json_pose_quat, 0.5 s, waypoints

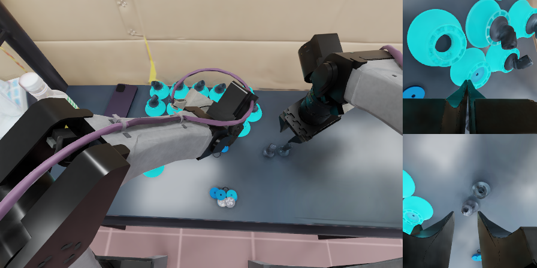R 329 -186 81, 19 -14 -97, -84 -54 -9, 28. L 366 -55 39, 62 -11 -78, 63 -52 58, 0. Camera 71 8 578, 45 4 -89, 4 -100 -2
{"right": {"position": [0.329, -0.186, 0.081], "rotation": [0.016, 0.869, -0.479, 0.119], "gripper": 0.028}, "left": {"position": [0.366, -0.055, 0.039], "rotation": [0.207, 0.832, 0.442, 0.262], "gripper": 0.000}}

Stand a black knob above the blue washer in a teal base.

{"right": {"position": [0.322, -0.197, 0.067], "rotation": [0.035, 0.869, -0.475, 0.131]}, "left": {"position": [0.365, -0.054, 0.036], "rotation": [0.205, 0.833, 0.443, 0.261]}}
